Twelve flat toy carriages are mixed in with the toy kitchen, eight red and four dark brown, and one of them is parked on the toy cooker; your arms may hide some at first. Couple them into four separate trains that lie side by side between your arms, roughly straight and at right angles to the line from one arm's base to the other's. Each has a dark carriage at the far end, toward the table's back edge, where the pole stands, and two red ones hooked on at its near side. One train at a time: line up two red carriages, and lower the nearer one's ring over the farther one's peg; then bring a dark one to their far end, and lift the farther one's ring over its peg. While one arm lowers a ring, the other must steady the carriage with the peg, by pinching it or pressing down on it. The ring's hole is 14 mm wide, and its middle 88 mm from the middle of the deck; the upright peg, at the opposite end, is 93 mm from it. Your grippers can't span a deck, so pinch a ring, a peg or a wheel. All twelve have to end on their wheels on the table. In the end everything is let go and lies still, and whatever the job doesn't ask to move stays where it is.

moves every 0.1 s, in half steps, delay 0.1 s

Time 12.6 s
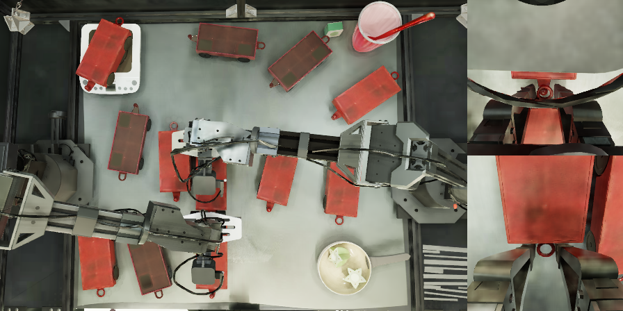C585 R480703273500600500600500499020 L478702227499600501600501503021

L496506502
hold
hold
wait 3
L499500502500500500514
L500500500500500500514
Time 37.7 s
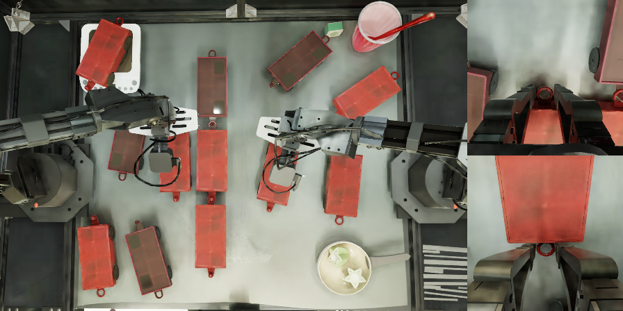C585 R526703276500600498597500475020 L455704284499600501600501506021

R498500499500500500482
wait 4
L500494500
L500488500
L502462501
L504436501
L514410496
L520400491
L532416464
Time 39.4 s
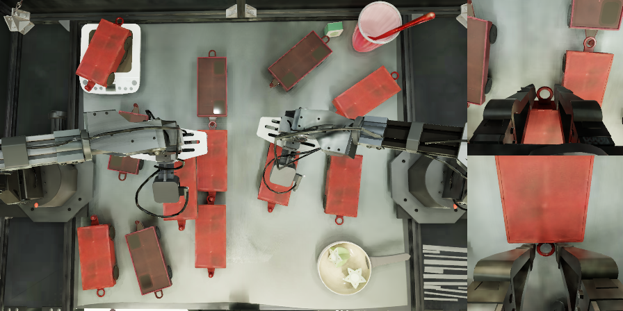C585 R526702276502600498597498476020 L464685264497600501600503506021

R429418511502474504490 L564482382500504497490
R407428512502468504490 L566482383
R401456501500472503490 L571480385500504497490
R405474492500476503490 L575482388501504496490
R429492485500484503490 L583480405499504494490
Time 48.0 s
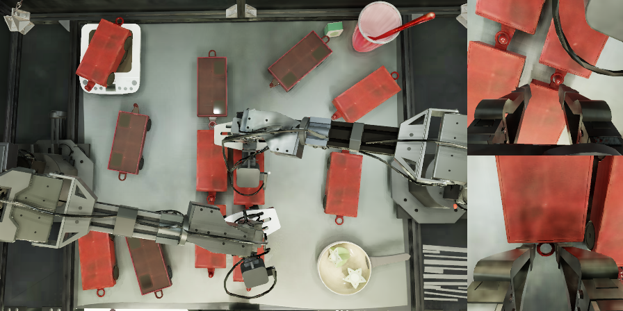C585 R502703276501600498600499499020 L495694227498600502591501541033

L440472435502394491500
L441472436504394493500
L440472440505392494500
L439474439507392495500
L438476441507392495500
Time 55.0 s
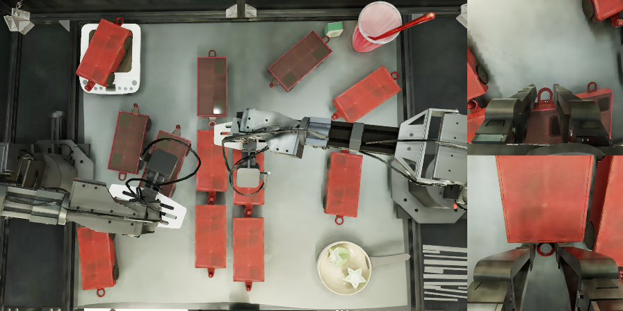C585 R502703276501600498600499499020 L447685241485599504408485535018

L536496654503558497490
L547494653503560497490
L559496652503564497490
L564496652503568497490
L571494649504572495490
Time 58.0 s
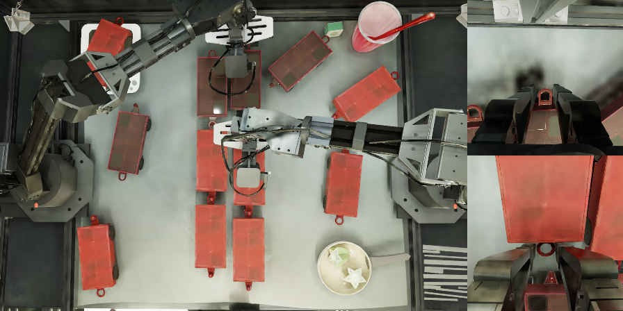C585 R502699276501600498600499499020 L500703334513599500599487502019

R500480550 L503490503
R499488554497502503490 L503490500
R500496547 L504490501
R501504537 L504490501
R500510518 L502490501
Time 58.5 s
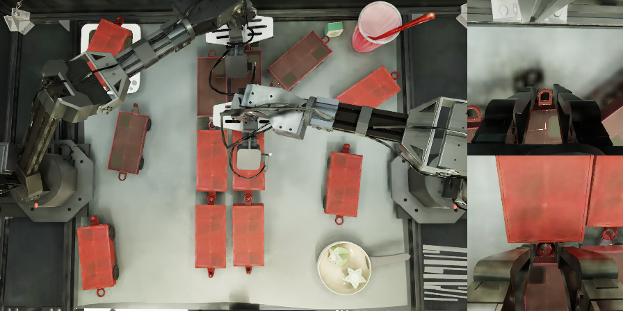C585 R502695286499600498600501499020 L500703334514599500599486502019

R501514508 L502492501
R500514503 L502490504
R502512501 L502490501
R500510503 L502492501
R502510501 L502492501
R500510503 L502492501
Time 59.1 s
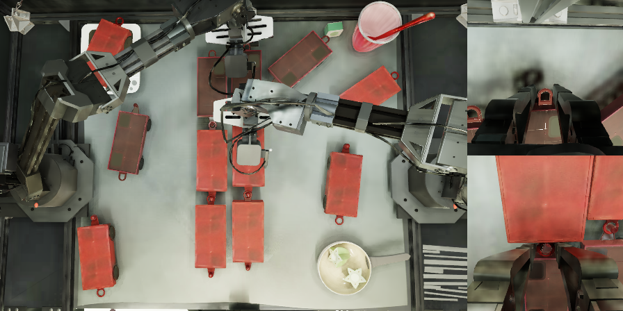C585 R502696287499600498600501499020 L500703334514599500599486502019

R500508503 L502492501
R500506503 L500494500
L502494501
L502496501
hold
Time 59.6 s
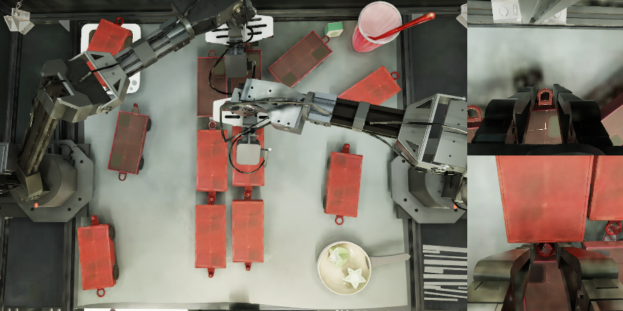C585 R502697287500600497600500499020 L500703334514599500599486502019

hold
R500502503
R501506506
R499508504
R499510504
R497510503
R499510502
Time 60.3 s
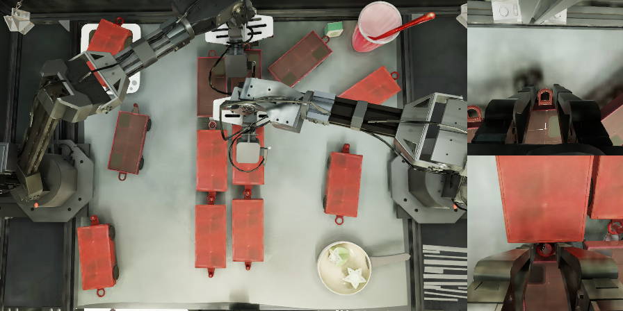C585 R502698288500600497600500498020 L500703334514599500599486502019

R500510500
R500510500
R503512500
R504514498
R506516499
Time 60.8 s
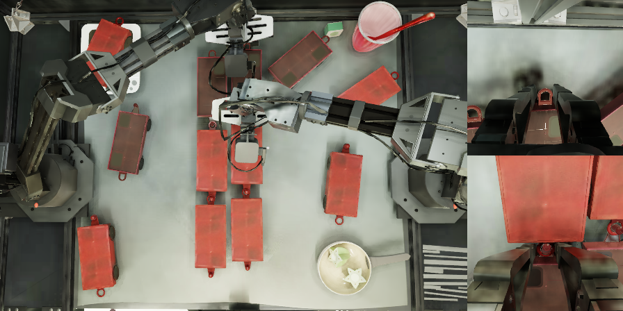C585 R501700289499600498600501498020 L500703334514599500599486502019

R505516497
R508518496
R509516495
R509514495
R509510495
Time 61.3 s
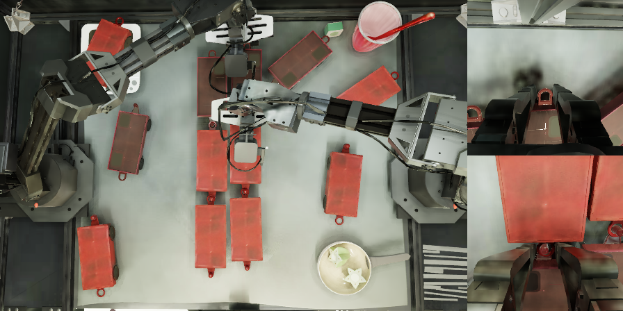C585 R501701289498600498600502498020 L500703334515599500599485502019

R509510495
R509508495
R509508495
R507506495
R504504498
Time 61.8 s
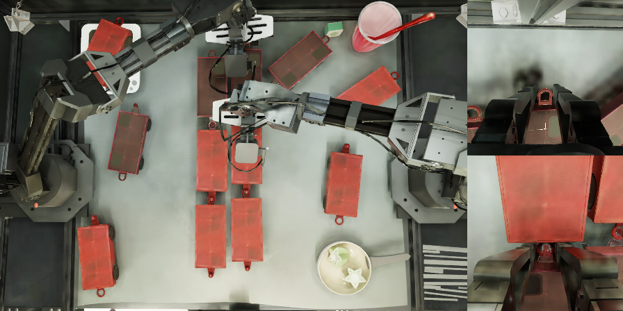C585 R502702288499600497600501498020 L500703334515599500599485502019

hold
hold
hold
R498500499500500500516 L500500500502500501516
R501500498500500500516 L500500500500500500516
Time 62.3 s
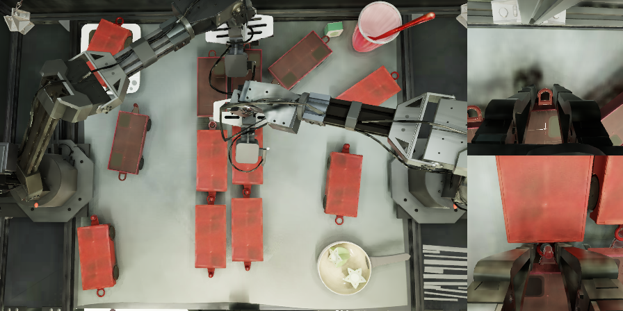C585 R502703288500600497600500498021 L500703334515599500599485502019

R500500500500500500513 L500500500500500500513
hold
hold
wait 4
R500488500 L497492497
R500478500 L496478499
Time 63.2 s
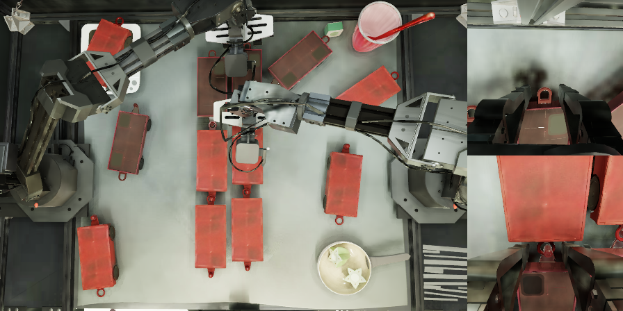C585 R502703288500600497600500498034 L500702334515599501599485502032

R501450498500502500500 L490450500
R498422499500504503500 L485426503502502501500
R506424487502526507500 L458432507501506506500
R516442472504546508500 L435448513501508508500
R535464448504572508500 L393466520501514514500
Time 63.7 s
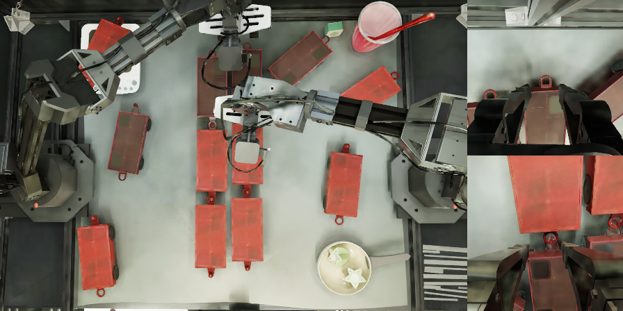C585 R505693287499600497598500482034 L495689335514599501599486499032

R547476430504590508500 L357480525500520518500
R557480422506598508500 L338482527501522521500
R559484422508600506500 L329484528501522524500
R558484426511598506500 L328486524502524525500
R560488428512598505500 L326488522502524525500
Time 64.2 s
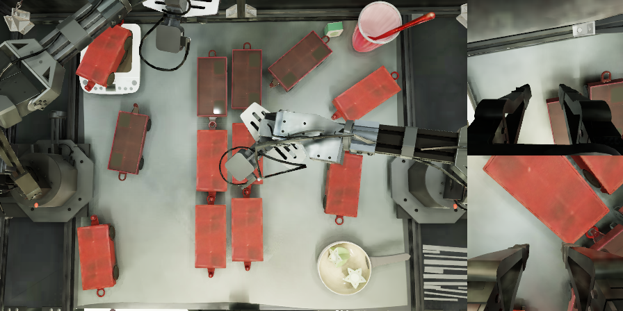C585 R515690272494600502562506422034 L466681341503600503598498483032

R559488429512596502500 L327490521501524524500
R561488429512596502500 L329494522501524524500
R563488430511598499500 L351522517502520523500
R564488429513600497500 L374546515502516520500
R567490425511604493500 L418568508499510514500
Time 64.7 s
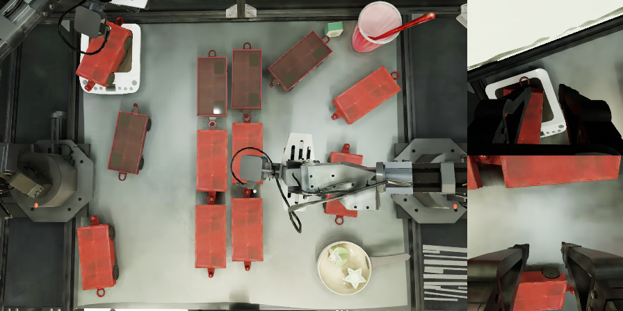C585 R527688255499599512483512402034 L431676347490599508593512466032

R568490424512606492500 L453574500497506510500
R571490424510610490500 L477562494495504506500
R573490421509610486500 L486550491495504506500
R572490422506610487500 L491538492494504508500
R572490419504610485500 L489534491492502506500
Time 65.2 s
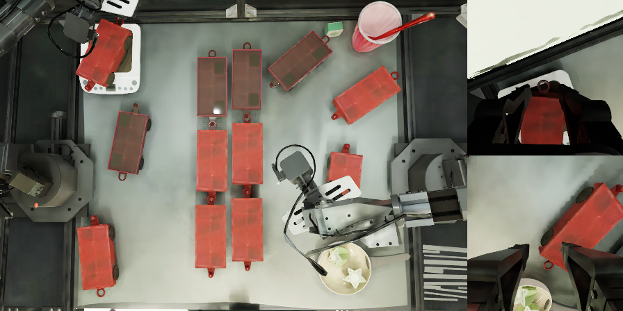C585 R541686237517598510414519453034 L424683348488599511592516463032

R560514433503592487500 L492532491492502506500
R550536445502574488500 L492532491492502506500
R532550467501542493500 L491532492492502506500
R518556484501520496500 L492532491492502506500
R512544495501506496500 L491528492493502505500
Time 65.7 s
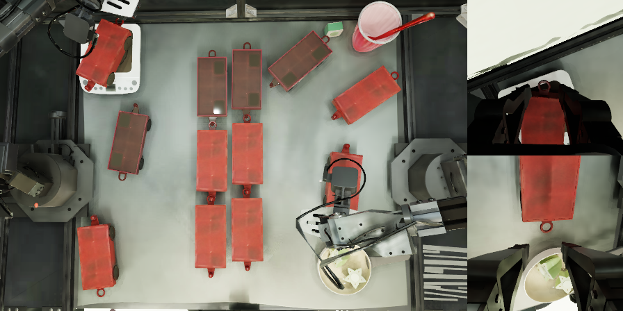C585 R550690225525597496404525510034 L424684348487599510591516463032

R508534499 L494520495
R509520502 L496510499
R507514504 L497506500
R509510502 L498504499
R506510502
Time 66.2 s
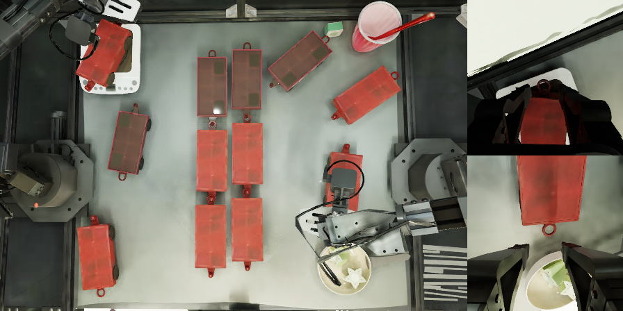C585 R550694224525597495404526512034 L423687347485599508591517462032

R506510502
R506508502
R506506502
R504504501
hold
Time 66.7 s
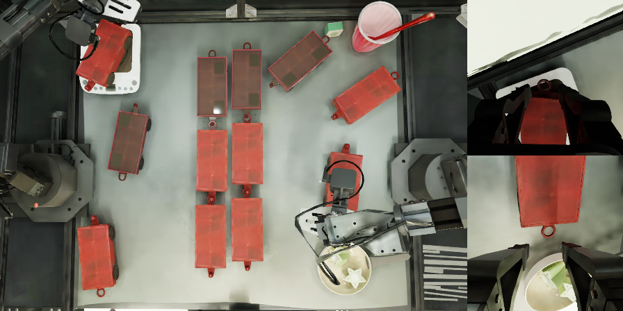C585 R551695225527596496404527512034 L423687347485599508591517462032

hold
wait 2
R506512499 L499510502
R511524499 L497520503
R514536499 L495534503
R517544498501500498500 L493542502
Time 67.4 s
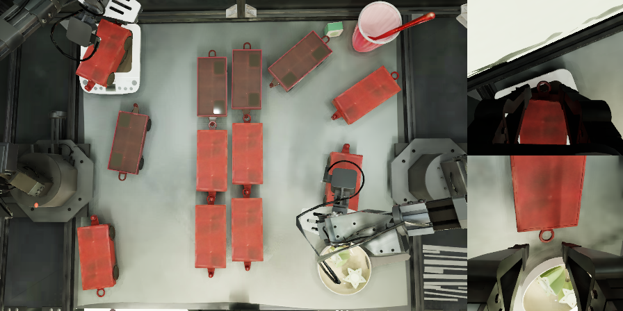C585 R553698225527596497404527511034 L423689348486599508591517462032

R511536499 L493536502
R508524499 L496524502
R504512498 L497514500
R503506497 L497508500
L497504500
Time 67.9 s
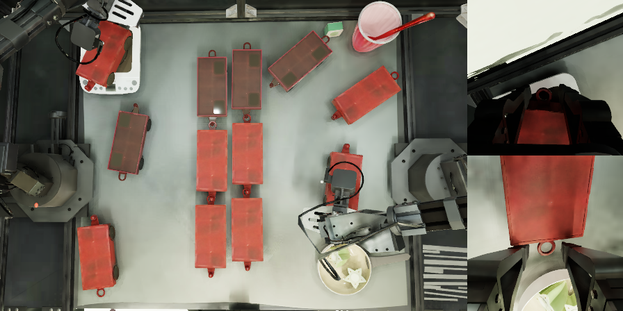C585 R555704225528596498405528511034 L422694348486599508591517461032

hold
hold
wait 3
R499500502500500500466 L500500500500500500467
R500500500500500500466 L500500500500500500467
R500500500500500500480 L500500500500500500480
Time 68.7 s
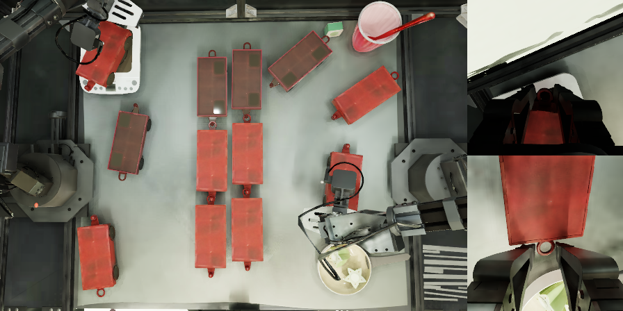C585 R555704224528596497405528511020 L422695348485599508591517461021

R499500502500500500482 L500500500500500500480
R500500500500500500482 L500500500500500500480
R500500500500500500482
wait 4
R499490502 L500492500
R499480502 L501484498
R486442507499482502490 L504462485
R471408513497466503490 L508438475501498498490
R443400525496440505490 L516434446504496498490
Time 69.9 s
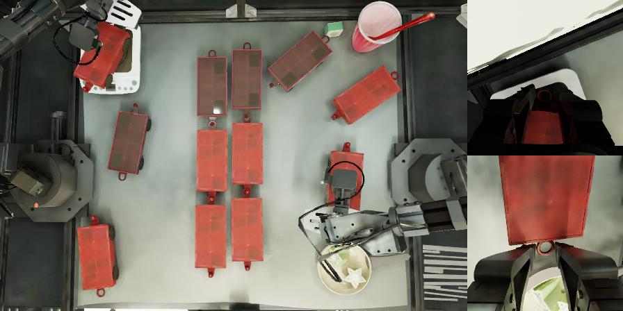C585 R554697225530595500405530502020 L421692346484599506591517462021

R423408537498420506490 L522444420504496498490
R402438546498410506490 L521466390503496497490
R391466553499408504490 L514480374
R378482557501406506490 L507486366503496497490
R372486558499406507490 L504490366503496497490
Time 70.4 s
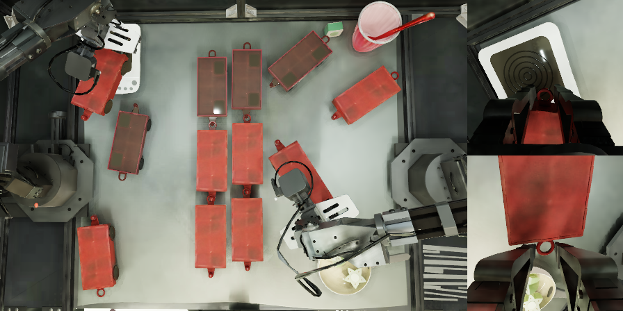C585 R539687232524596515423529443020 L423686326484598506593517467021

R365486560499408507490 L498494364501496498490
R361486559498408509490 L494496363501496498490
R354484561498408509490 L492496361498496499490
R351482558498408509490 L489498359498496499490
R348480559498408512490 L488500360497496500490
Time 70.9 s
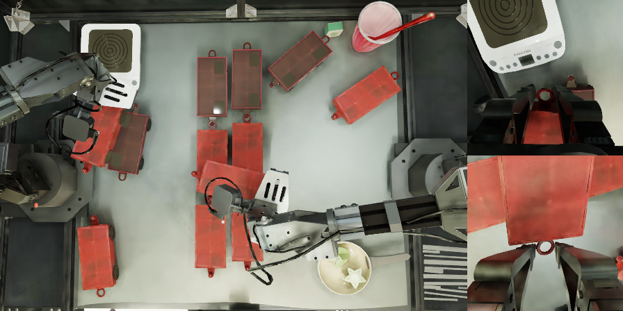C585 R512687244507596526486527405020 L422685297484599507595517472021

R346480557498408512490 L488502360497496500490
R346476554495406512490 L489502359499496502490
R350474553495406512490 L488502358499496502490
R357472548495406512490 L491502357497496500490
R362470542495406512490 L492504359497496500490
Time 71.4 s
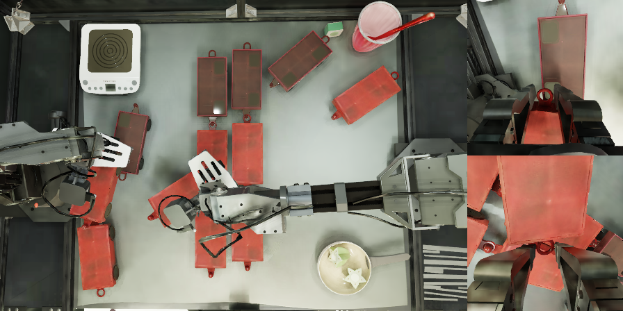C585 R482687255487597521559525423020 L420684266485599506596516479021

R374468533495406512490 L497502360497494503490
R383464528493406512490 L499502359497494503490
R408478517493416512490 L512502362497494503490
R429492514494426511490 L529498361497492500490
R452508507495452512490 L550498370497488500490
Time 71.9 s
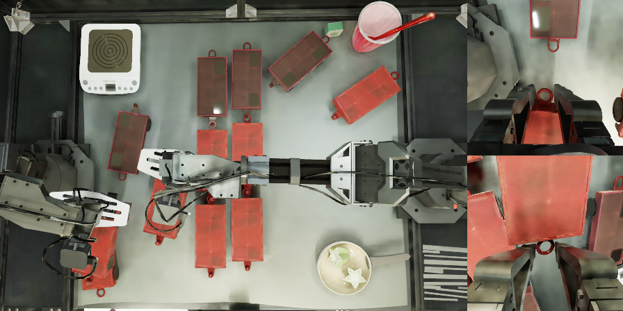C585 R458690261476597503597524489020 L421685234483598505598517487021

R472524503495472509490 L563498376496488499490
R480524502497488510490 L589498402496486499490
R489532507498496506490 L606498425498486499490
R492522506499502507490 L615500455498486499490
R494514508499502507490 L616504479497486497490
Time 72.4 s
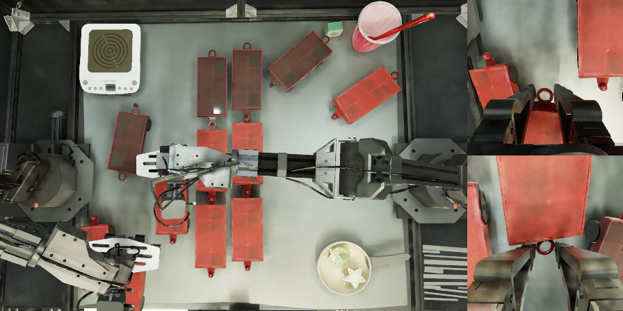C585 R455701261475597498597525502020 L439686215483598504598517496020

R491494508499502507490 L595520498497488497490
R491480508499502507490 L573536503497492497490
R492478509498502506490 L545540499
R494478508 L528538495
R495476509 L515524494
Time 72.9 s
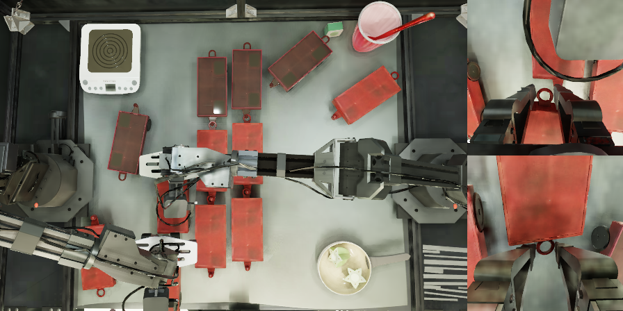C585 R455704260474597498597526502020 L453693216483599503599517502020

R494476511 L508516494
R494476511 L503508497
R495476509 L501504496
R495476509 L501502496
R495476503 L501502496
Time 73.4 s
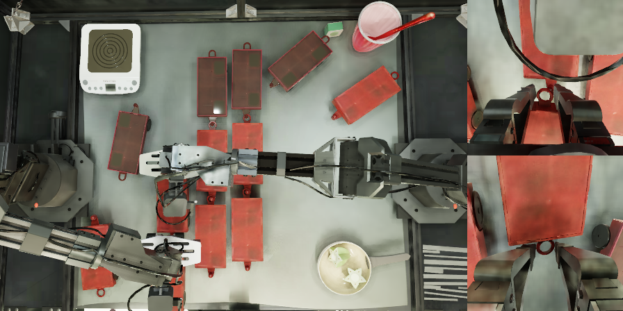C585 R455704261474597498597526501020 L454695216484599502599516502020

R496478502
R494478501 L501502496
R494482501
R497490500
R497492500
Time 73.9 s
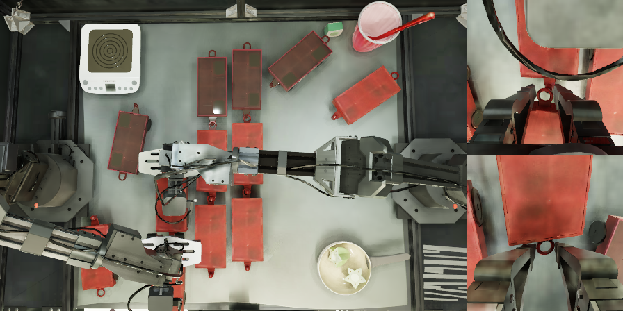C585 R455702262473596497596527500020 L454695216484599502599516502020

R497494500
hold
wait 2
R499504502 L501506498
R500510500 L503514497
R500514500 L501518498
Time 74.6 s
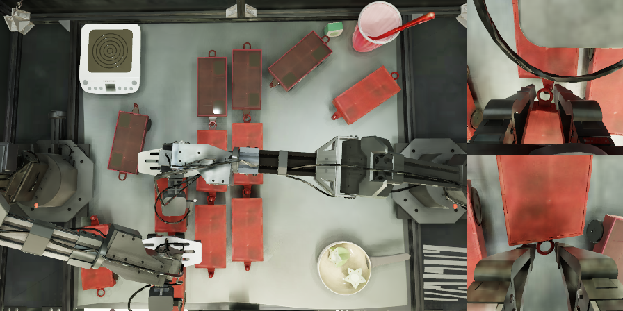C585 R454702262472596497596528500020 L454696215484599501599516502020

R503516500 L501520498
R506518499 L500518500
R506516499 L497516500
R506516499 L496512502
R507516501 L496512502
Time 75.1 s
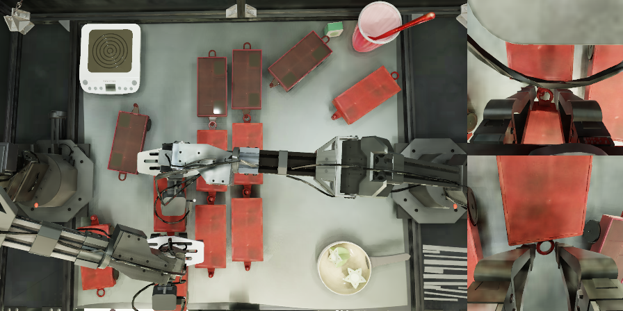C585 R454702262471596498596529501020 L455699215484599501599516502020

R507516501 L496512502
R506512499 L496514502
R504510498 L496514502
R503508500 L496512502
R501506498 L496512502
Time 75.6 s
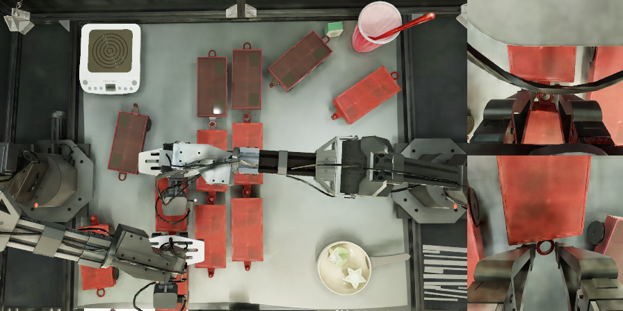C585 R454703262472596497596528501020 L455702215484599501599515502020

R500504500 L496512502
R500504500 L496510502
R500504500 L496506502
R500504500 L497504503
R500504500
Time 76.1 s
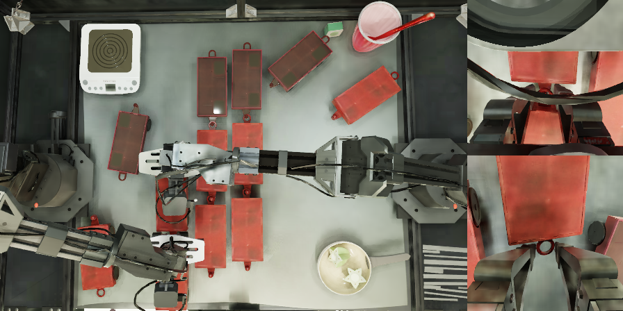C585 R454703262472596497596528501020 L454703215484599501599516502020

R500504500
R500504500
hold
hold
L500500500500500500514
L500500500500500500514
L500500500500500500511
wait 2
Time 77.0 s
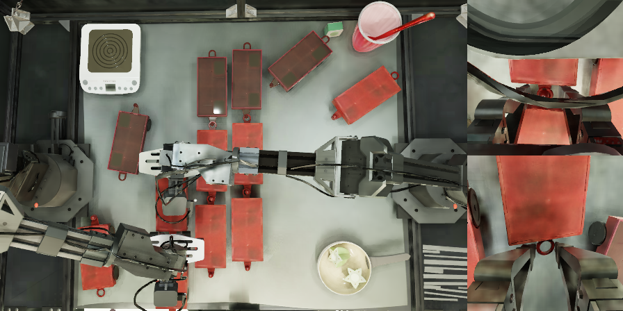C585 R454703262472596497596528500020 L454703215484599501599516502032

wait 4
L501490498
L503480500
L506450499
L513420497
L500418503497504487500
L484430507497506482500
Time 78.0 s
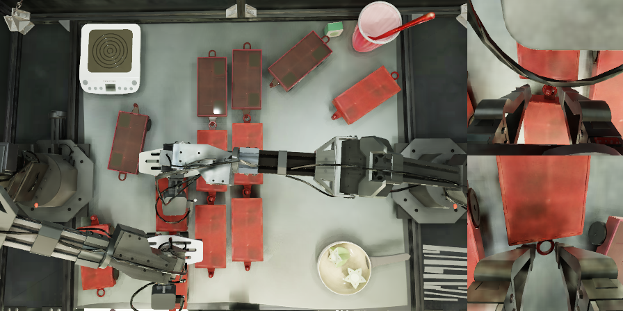C585 R454703262472596497596528500020 L453695216483599502599517501032

L452448520498512477500
L429462529498514475500
L422470547499516473500
L421476562498516475500
L425482578498512477500
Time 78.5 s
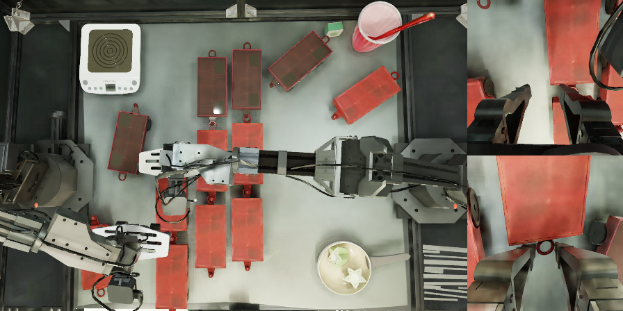C585 R454703262472596497596528500020 L441687224499600502600501493032

L430486588497510482500
L435494597499506486500
L440498601500504487500
L449524587499502492500
L459548572499500494500
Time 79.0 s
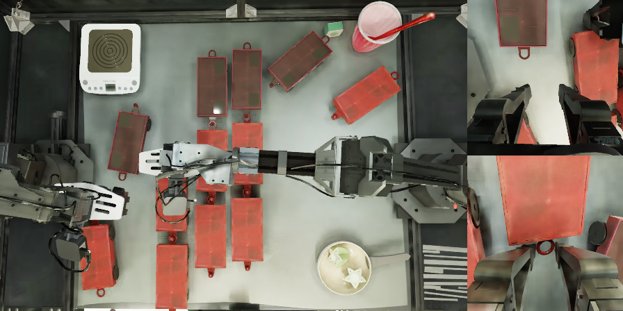C585 R454703262472596497596528500020 L425685246514599499598487483032

L476556542
L488556521
L495540503
L497526500
L498516499
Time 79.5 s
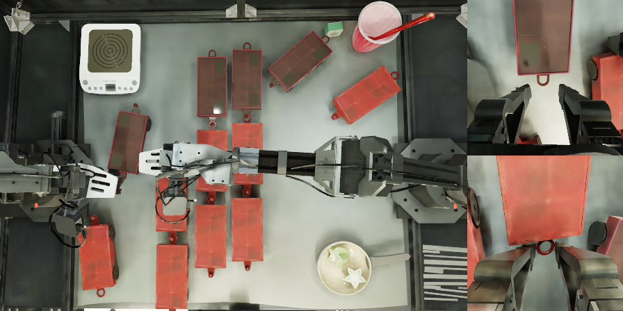C585 R454703262472596497596528500020 L422694251516599499597484484032

L497510500
L499506502
L498506499
L498506499
L498504499
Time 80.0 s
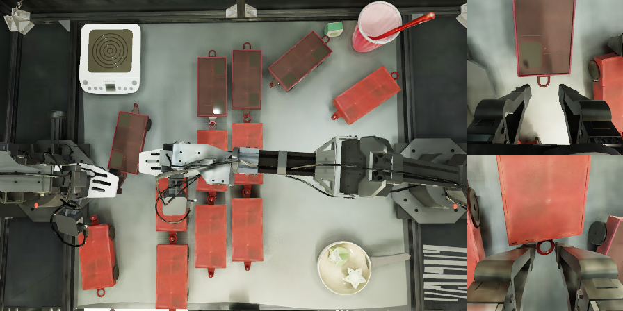C585 R454703262472596497596528500020 L422695251516599499597484484032

hold
hold
hold
hold
hold
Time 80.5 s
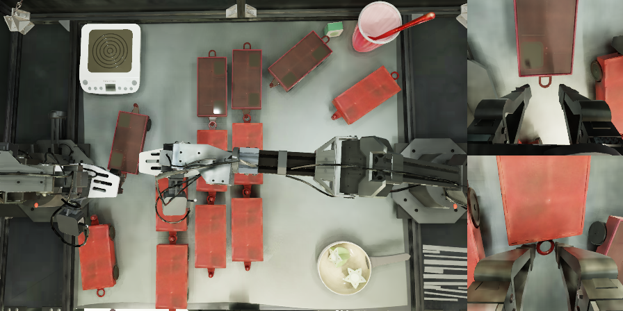C585 R454703262472596497596528500020 L421696251515599499598486484032

L503512500
L506522499
L507534498
L504542498
L501536498
L498526499
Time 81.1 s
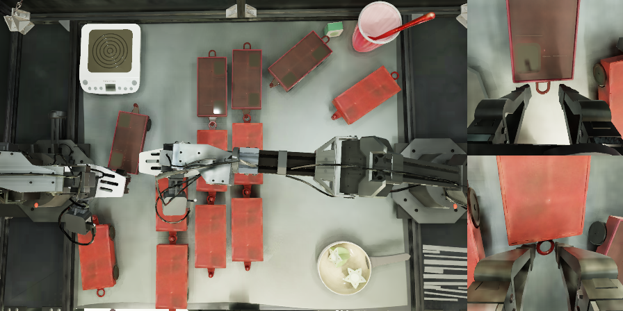C585 R454703262472596497596528500020 L423701251515599499598485484032

L498514499
L497508500
L497504500
L496504499
L496502499
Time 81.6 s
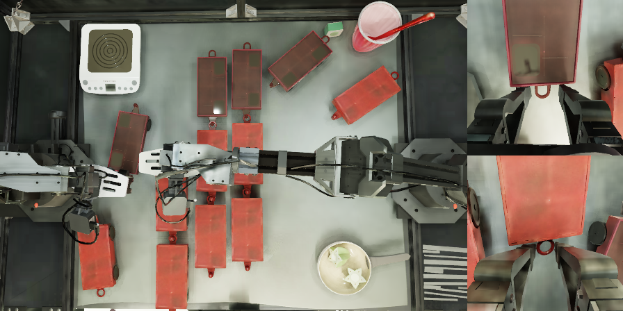C585 R454703262472596497596528500020 L423704251515599499598485484032

L494502501
L497502500
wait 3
L498500499500500500467
L500500500500500500467
L500500500500500500480
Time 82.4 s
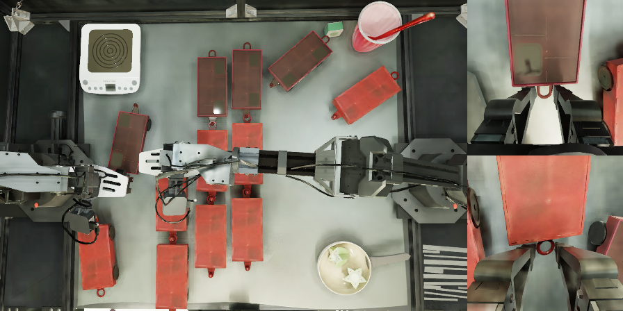C585 R454703262472596497596528500019 L423704251514599499598486484018

L500500500500502500482
L500500500500502500482
L500500500500500500482
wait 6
L500490500
L500478500
L500444510498492499490
L508412519500486497490
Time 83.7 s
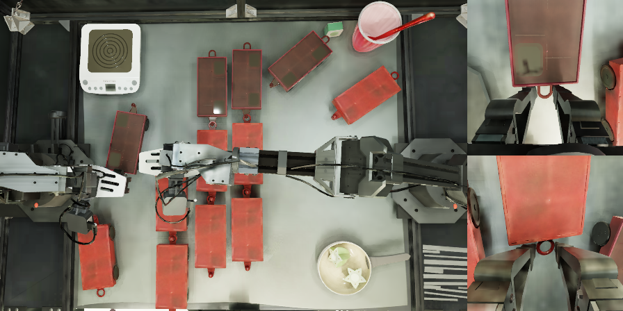C585 R454703262472596497596528500019 L421701251513599499598487485018

L506414552500458497490
L503430581500434497490
L506456609501408496490
L506474624503394497490
L514482628503388497490
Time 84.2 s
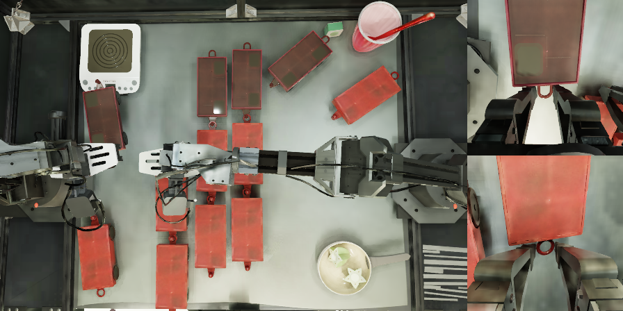C585 R454703262472596497596528500019 L421689265512599504595487528018

L520486630503386497490
L530486624503386497490
L534486622504386498490
L541486614504388498490
L545486609505388497490
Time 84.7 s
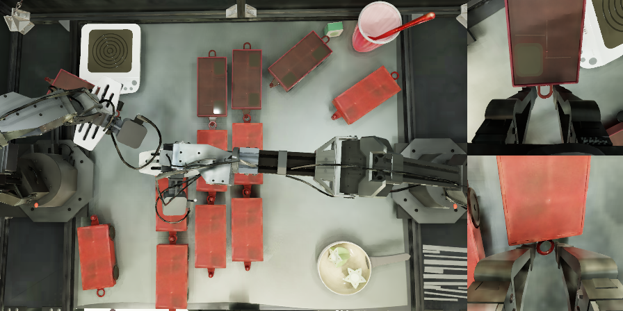C585 R454703262472596497596528500019 L426689290503599512535488593018

L551486602504388498490
L553486596504390498490
L558484584504390498490
L560482578504390498490
L563482565504390498490
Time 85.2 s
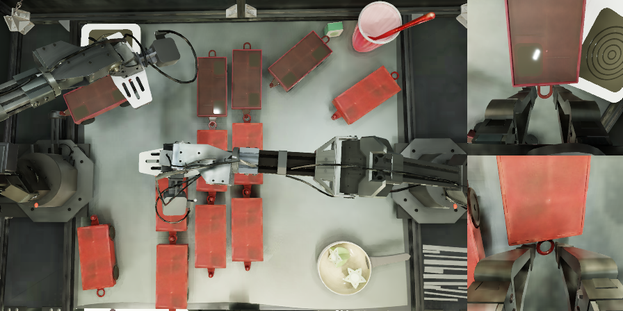C585 R454703262472596497596528500019 L437689310491599510449487585018

L565480556504390498490
L565486541504394498490
L564490532505398497490
L552510522505422497490
L540528515505442497490
